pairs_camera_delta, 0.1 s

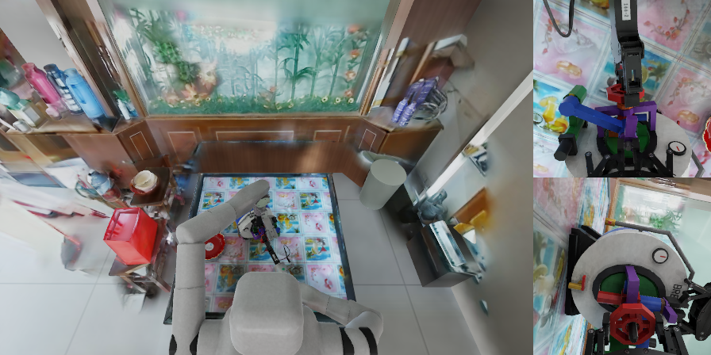R -6 314 1201, -45 -68 58, -18 -57 -80, 52. L -29 234 1183, 1 64 77, -90 33 -27, 9. Camera 1237, 1 -64 -77

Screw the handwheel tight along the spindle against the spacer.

R: position x=+2 y=+0 z=+0 rotation rx=-4.7 ry=-7.0 rz=+6.2 grip=-41 | L: position x=+0 y=+0 z=+0 grip=-9
